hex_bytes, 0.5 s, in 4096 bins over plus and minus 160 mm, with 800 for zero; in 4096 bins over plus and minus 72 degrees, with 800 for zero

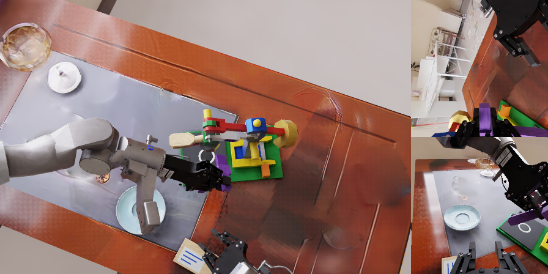R 10 964 86, -67 34 66, 66 -11 74, 30. L 37 923 198, 91 36 -21, -41 87 -28, 16. Camera 1093, 0 95 31, 100 0 0

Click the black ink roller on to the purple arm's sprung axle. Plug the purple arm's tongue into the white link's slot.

80080080080080080094278D7D886375A7D192AFFF
